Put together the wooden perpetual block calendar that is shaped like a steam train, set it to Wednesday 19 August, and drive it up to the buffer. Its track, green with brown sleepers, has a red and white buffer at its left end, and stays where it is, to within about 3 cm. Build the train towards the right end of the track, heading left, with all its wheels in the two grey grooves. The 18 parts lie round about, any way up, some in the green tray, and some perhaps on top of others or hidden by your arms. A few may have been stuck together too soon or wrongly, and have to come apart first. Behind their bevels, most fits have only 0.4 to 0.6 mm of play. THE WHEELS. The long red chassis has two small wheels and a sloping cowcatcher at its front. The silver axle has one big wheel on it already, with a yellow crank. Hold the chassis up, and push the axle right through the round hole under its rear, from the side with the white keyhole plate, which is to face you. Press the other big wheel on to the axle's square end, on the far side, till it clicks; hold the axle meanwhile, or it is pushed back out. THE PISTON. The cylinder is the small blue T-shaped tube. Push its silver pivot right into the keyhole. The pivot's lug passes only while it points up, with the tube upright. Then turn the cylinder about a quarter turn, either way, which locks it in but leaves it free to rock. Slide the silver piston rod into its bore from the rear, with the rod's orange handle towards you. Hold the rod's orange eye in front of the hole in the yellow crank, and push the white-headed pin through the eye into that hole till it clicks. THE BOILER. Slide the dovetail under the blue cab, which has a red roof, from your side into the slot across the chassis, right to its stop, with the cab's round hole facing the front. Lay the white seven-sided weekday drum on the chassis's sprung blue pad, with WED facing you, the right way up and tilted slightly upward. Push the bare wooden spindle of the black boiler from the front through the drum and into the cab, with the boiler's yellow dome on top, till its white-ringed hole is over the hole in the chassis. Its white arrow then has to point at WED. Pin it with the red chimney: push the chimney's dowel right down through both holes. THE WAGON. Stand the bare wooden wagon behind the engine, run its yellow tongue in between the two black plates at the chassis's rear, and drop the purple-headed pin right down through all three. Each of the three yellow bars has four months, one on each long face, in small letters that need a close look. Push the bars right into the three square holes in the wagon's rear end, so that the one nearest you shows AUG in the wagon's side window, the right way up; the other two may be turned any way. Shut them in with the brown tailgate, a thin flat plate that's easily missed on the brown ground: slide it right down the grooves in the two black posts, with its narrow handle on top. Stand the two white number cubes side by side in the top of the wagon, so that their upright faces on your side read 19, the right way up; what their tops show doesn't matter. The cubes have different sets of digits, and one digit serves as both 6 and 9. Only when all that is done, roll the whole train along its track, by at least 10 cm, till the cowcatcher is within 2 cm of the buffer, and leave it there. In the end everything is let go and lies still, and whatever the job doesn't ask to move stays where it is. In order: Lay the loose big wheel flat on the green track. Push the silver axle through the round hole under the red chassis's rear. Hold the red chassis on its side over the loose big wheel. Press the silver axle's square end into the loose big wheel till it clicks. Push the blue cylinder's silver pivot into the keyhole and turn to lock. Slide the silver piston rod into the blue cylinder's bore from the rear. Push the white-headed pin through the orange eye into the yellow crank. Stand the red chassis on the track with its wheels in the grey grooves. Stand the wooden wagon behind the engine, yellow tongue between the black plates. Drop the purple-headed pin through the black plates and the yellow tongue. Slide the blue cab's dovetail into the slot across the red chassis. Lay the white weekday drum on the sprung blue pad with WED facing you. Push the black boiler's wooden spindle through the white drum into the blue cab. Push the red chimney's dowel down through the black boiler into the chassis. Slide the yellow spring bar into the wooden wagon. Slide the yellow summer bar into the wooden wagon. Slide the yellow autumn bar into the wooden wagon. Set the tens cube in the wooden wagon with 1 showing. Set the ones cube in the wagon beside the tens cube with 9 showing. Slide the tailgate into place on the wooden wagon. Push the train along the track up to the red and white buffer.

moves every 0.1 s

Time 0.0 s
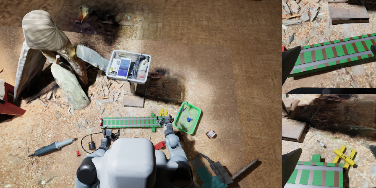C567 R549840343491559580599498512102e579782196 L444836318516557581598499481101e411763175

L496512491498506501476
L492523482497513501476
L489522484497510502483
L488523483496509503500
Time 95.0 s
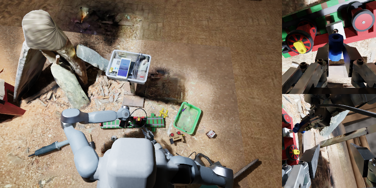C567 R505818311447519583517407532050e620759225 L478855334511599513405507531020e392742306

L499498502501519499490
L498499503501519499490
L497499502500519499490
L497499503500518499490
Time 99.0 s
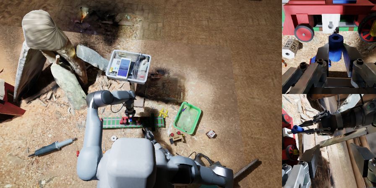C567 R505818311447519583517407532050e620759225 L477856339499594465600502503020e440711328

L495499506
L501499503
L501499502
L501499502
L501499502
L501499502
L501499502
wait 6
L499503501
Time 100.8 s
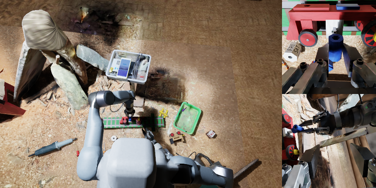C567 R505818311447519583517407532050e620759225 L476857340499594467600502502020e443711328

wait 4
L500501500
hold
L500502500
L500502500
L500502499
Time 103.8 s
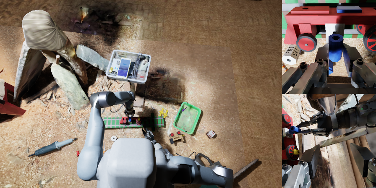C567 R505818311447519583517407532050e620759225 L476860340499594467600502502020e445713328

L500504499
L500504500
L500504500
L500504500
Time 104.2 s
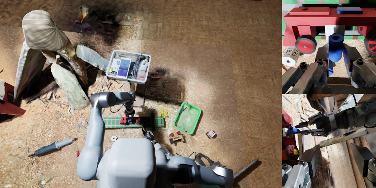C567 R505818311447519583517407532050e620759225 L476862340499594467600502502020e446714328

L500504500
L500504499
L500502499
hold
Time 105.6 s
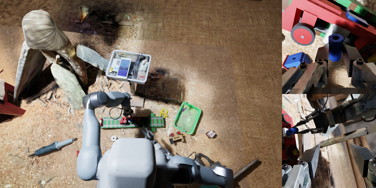C567 R505818311447519583517407532050e620759225 L475863339511594469587506549020e433716327

L500501500501481501490e475504496
L500501499500481501490e473506495
L500501499500480501490
L500501499500481501490
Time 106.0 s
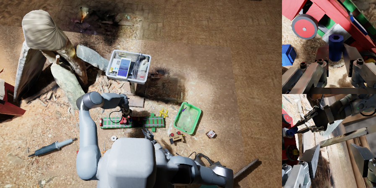C567 R505818311447519583517407532050e620759225 L475863338517595473570507571020e424717326

L500501499500481501490
L500501500500481501490e478505494
L500501499500481501490e477506493
L500501499500480501490
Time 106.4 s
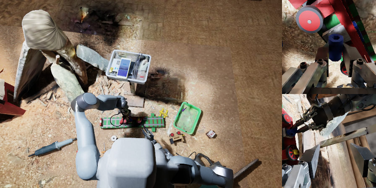C567 R505818311447519583517407532050e620759225 L475863337522595479548508587020e416718324

L500501499501481502490
L500501499501481502490
L500501499500481501490
L500501499500481501490
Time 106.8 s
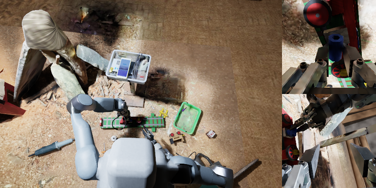C567 R505818311447519583517407532050e620759225 L475862337525596486522509597020e411719322

L500501499500489501490
hold
hold
hold
L500501499500500500514
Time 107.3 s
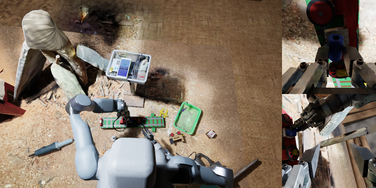C567 R505818311447519583517407532050e620759225 L475863336525596487516509598020e409719321

L500501499500500500512
L500501499500499500510
hold
hold
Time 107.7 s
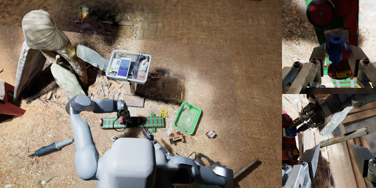C567 R505818311447519583517407532050e620759225 L474863336525596488516509598030e409720321

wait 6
L497486502
L494473503
L490469501500497500500
L487473494500493501500
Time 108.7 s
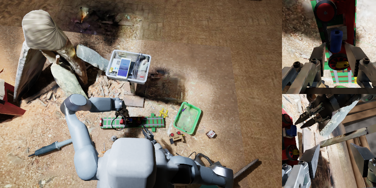C567 R505818311447519583517407532050e620759225 L471854336525596488511509599030e403714319

L484485484499487502500
L483493479498483502500
L481499475497482502500
L482500475497482502500
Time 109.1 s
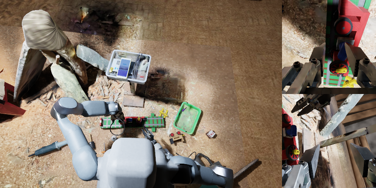C567 R505818311447519583517407532050e620759225 L463851329524597492486511598030e392712312

L482503474497482503500
L483504475497482503500
L483505475497482502500e484502486
L482506475497482502500e486500487
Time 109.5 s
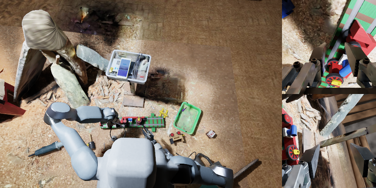C567 R505818311447519583517407532050e620759225 L456853319522597495459514590030e383714305

L479508476497482503500
L480509476498482503500
L481510474497482503500
L482510475497482502500e489504488
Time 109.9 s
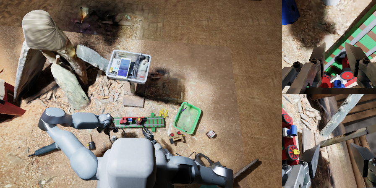C567 R505818311447519583517407532050e620759225 L448857310519598497436514575030e376717299

L482510477498482502500e490503488
L479511476497482503500
L480511475497482503500
L480511475497482503500
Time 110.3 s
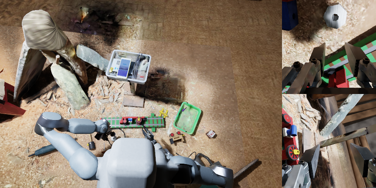C567 R505818311447519583517407532050e620759225 L441861301515599499417513555030e372719293

L480512475497481503500
L480513476498481503500
L480513476498482503500
L481514476497482503500
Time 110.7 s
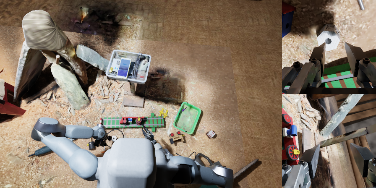C567 R505818311447519583517407532050e620759225 L433866292511599499405511530030e367723286

L480515477497481503500
L479517478498481503500e492511482
L479518479498482503500e493511484
L483517481498485502500
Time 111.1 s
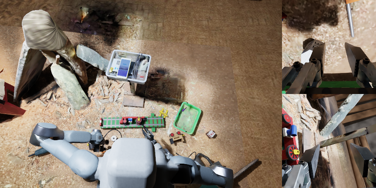C567 R505818311447519583517407532050e620759225 L426872283508600498400508504030e365727280

L486514487499489502500
L489511490499491502500
L491510492499492501500
L492508495499494501500
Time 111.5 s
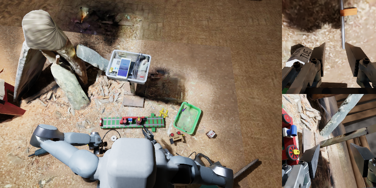C567 R505818311447519583517407532050e620759225 L423876279506600497401505491030e365729279

L493507496500495501500
L495506498500496501500
L495506496499497501500
L496505498500497500500
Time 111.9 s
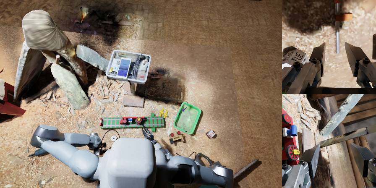C567 R505818311447519583517407532050e620759225 L421878277505600496401504485030e365730278

L496505498500496500500
L496504498500497501500
L498502500
hold
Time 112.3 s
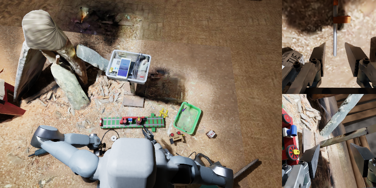C567 R505818311447519583517407532050e620759225 L420879276504600496402503482030e365731278

hold
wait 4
L499511499499500499500
L499520497497499499500
L497522496497499500500
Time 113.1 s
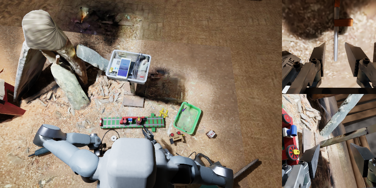C567 R505818311447519583517407532050e620759225 L420884276505600494402504481030e366733280

L498512499
L498509499
L500510500
L500511500
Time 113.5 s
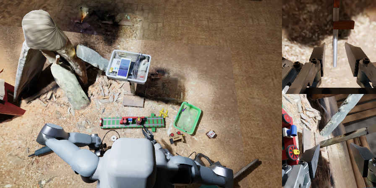C567 R505818311447519583517407532050e620759225 L420888275505600493402504481030e368737282

L500510500
L500508500
L500508500
L500508500
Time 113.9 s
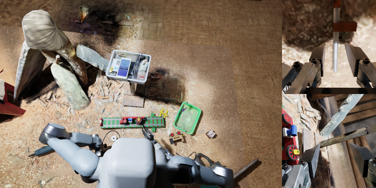C567 R505818311447519583517407532050e620759225 L420892275505600493402504481030e370739283

L500507500
L500504500
hold
L500501500500501500469
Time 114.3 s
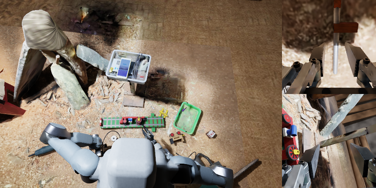C567 R505818311447519583517407532050e620759225 L420893275505600493402503481025e371740284

L500501500500501500469
L500500500500500500480
L499500500500500500494
L499500500500500500494
L499500500500500500494
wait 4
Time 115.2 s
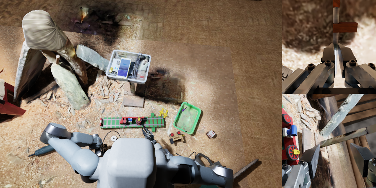C567 R505818311447519583517407532050e620758226 L420893275505600493402503481007e370740284

R501497503496494496480 L502486501499499500494
R501494505492488491480 L504472501498498500494
R503487510493486490486 L516470508495493499494
R501484510494487491500 L527474513491489498494
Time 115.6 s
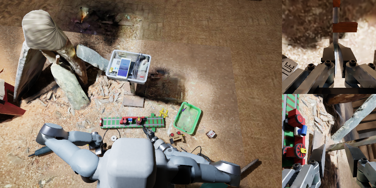C567 R506818312438535571500410544031e626749231 L422884275505599486404501473007e368735283

R502488508497492494500 L522484516495493498494
R501488507497491495500 L521484518496493499494
R501493505493488493500 L523481512491489500493
R504490510496492494500 L524484517494492499493
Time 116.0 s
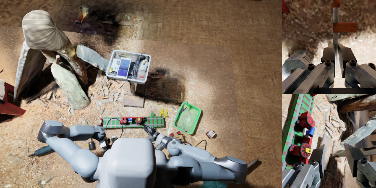C567 R506815314433546558486415551031e630740236 L432877280508597477408499461007e370734286

R502488510497491493500 L521485518495492499493e503501505
R502492506493487491500 L521482514492490499493e504502505
R504486513494486490500 L527479519492489499493
R504486514494486490500 L526480519492488500493
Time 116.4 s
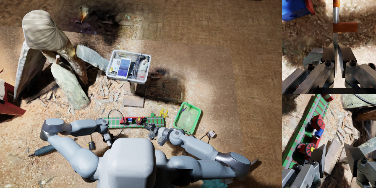C567 R507813315430561539466425556031e631737240 L441869285513593467415493447007e372734289

R503486513494487491500 L526479520492488499493
R503487514495488491500 L526479520491488499493
R503491512497492494500 L518485516494492500493
R502491511497492494500 L518486516494491500493
